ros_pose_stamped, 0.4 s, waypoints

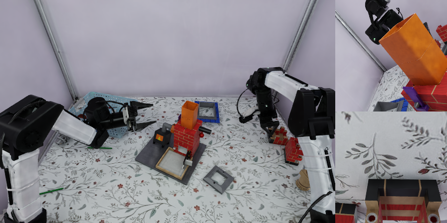R 440 -411 82, -11 -37 -92, 98 -20 -4, 92. L 366 88 209, 19 -98 7, -76 -20 -62, 61. Camera -184 17 678, 77 1 -64, 1 -100 -1
right_pose: {position: {x: 0.4403, y: -0.4113, z: 0.0820}, orientation: {x: 0.757, y: 0.623, z: -0.163, w: 0.110}}
right_gripper: {position: 0.0915}
left_pose: {position: {x: 0.3659, y: 0.0885, z: 0.2086}, orientation: {x: 0.354, y: -0.581, z: 0.688, w: 0.253}}
left_gripper: {position: 0.0613}

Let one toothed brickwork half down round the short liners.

right_pose: {position: {x: 0.4480, y: -0.4177, z: 0.0825}, orientation: {x: 0.767, y: 0.614, z: -0.147, w: 0.116}}
right_gripper: {position: 0.0927}
left_pose: {position: {x: 0.3658, y: 0.0885, z: 0.2087}, orientation: {x: 0.354, y: -0.581, z: 0.688, w: 0.253}}
left_gripper: {position: 0.0623}
